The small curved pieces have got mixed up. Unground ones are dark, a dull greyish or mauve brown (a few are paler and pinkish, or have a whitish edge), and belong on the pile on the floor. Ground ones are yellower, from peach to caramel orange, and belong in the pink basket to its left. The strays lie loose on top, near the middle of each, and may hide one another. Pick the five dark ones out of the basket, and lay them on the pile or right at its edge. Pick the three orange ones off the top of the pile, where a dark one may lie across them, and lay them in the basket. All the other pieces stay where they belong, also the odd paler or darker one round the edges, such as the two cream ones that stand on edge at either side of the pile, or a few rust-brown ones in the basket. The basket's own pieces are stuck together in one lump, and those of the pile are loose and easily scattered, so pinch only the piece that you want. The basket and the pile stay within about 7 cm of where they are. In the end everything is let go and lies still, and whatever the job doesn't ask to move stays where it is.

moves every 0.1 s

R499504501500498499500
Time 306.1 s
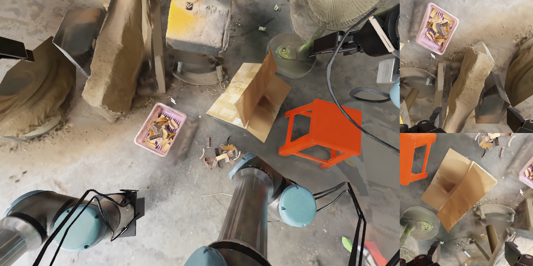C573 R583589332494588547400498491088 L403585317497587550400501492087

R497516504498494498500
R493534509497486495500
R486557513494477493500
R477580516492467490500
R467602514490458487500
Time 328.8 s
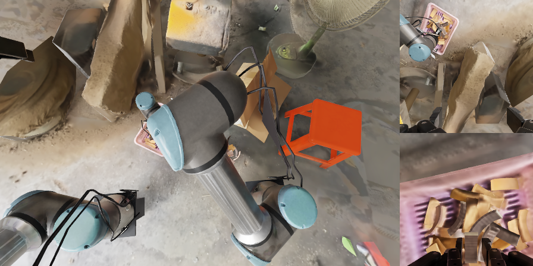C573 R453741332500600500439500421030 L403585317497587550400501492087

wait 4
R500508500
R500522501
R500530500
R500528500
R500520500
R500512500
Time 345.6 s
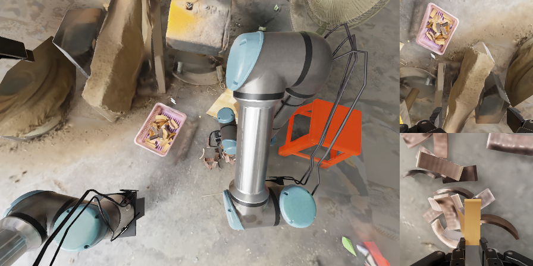C573 R560747308532593481487524596022 L403585317497587550400501492087

R497481501
R497484501
R497482500
R497481500
R497483500
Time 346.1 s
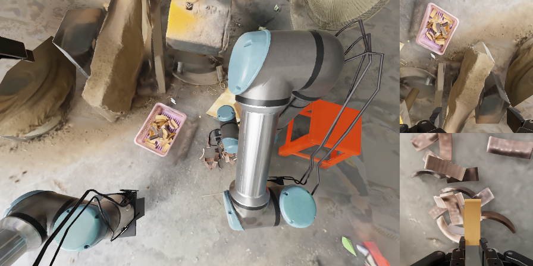C573 R560741308532593481487524596022 L403585317497587550400501492087

R497482500
R497481499
R497484499
R498488499
R499492500
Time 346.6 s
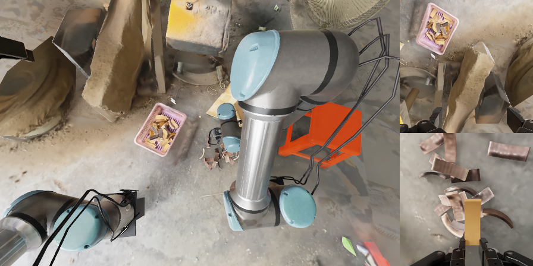C573 R559737308532593481487524596022 L403585317497587550400501492087

R499496500
R499498500
hold
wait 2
R499500501500499501490
R495501506500496502490
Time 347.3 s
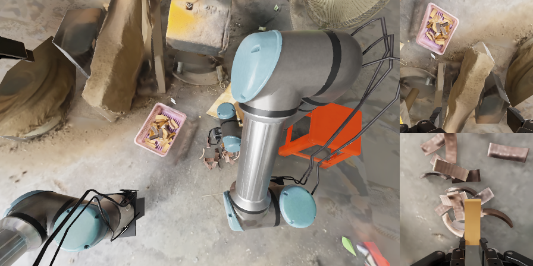C573 R559736308531593481487524596022 L403585317497587550400501492087

R488502513499490503490
R480504522499483505490
R470505531499476507490
R461507538498469509490
R451507544498463510490
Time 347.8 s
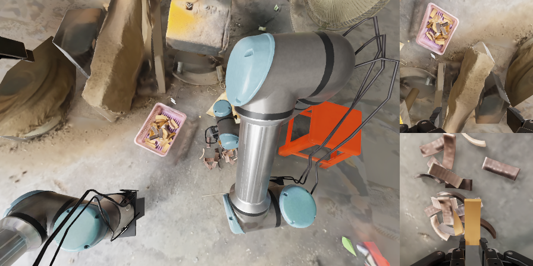C573 R552737315529595486467524591022 L403585317497587550400501492087

R441507549498457511490
R432506551498452512490
R423504552498448512490
R415502551498445512490
R409500549499443511490
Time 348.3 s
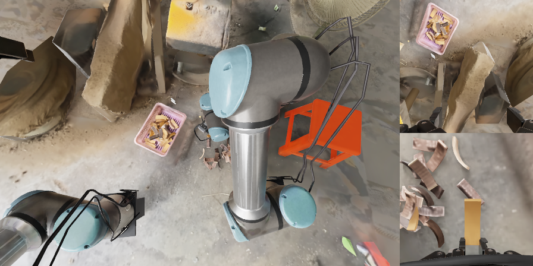C573 R531738330521598497425518563022 L403585317497587550400501492087

R404498545499442511490
R401496540500441510490
R399494534501442510490
R400492528501444509490
R404491523502447508490
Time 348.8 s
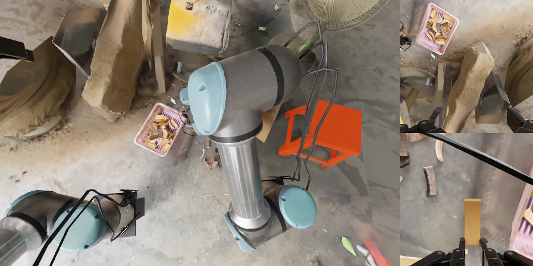C573 R502736342509599506401509509022 L403585317497587550400501492087

R410490517503451507490
R419490512503457506490
R430491508503463505490
R443492505502470503490
R458495503502478502490
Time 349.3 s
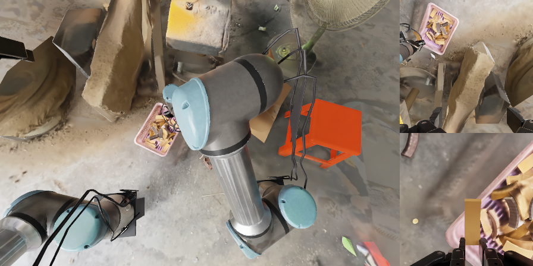C573 R478733346499599511406503466022 L403585317497587550400501492087

R473497501501486501490
R485499500501492501490
R493501500500496500490
R497501500
R499501500
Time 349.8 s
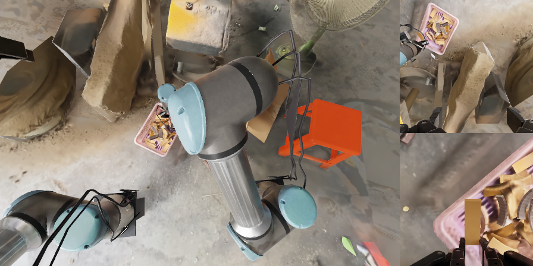C573 R473732346497599512409502458022 L403585317497587550400501492087

R500502500
hold
hold
hold
hold
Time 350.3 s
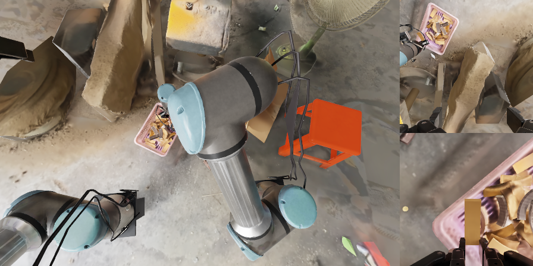C573 R473733346497599511410503457022 L403585317497587550400501492087

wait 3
R497509502500505500490
R492532505500515500490
R488554507500525500490
R487560506500527500490
R490549505501522500490
R494533502501515500490
